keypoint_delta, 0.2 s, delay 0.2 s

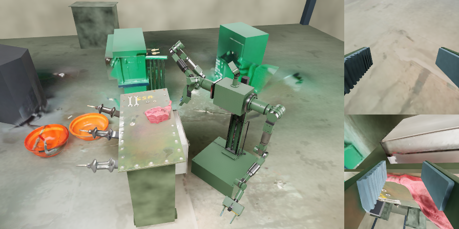R 77 1150 1739, -41 88 23, -7 21 -97, 45. L 420 1768 1037, -51 66 -56, -72 4 70, 86. Base. Head -43 36. Camera 1218, 0 59 81, 100 0 0

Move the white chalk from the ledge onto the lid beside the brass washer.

R483594388506517477493495466 L500500500500500500500500500 B500500500 E501500
